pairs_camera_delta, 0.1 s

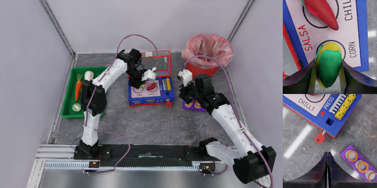R 207 4 864, -46 -20 87, 79 -55 29, 0. L -15 -56 985, 49 48 73, -15 87 -47, 36. Camera 949, -3 -49 -87

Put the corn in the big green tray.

L: position x=-11 y=-21 z=-45 rotation rx=-0.7 ry=-1.2 rz=-1.6 grip=-11
